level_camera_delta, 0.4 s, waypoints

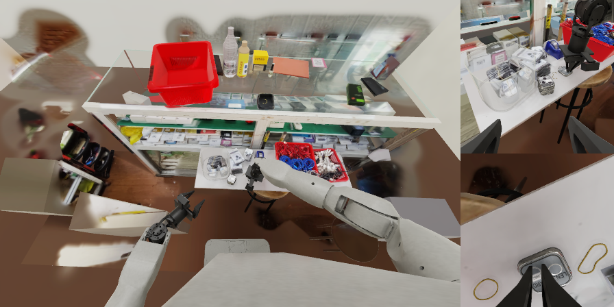R 142 909 347, -3 100 4, -90 -4 43, 9. L -150 729 187, 58 34 74, 79 0 -61, 66. Base. Head 0 60. Camera 930, 0 87 50, 100 0 0

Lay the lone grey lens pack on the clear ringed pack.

R499497492494492500501 L500500500500500500499 B500500500 E500500
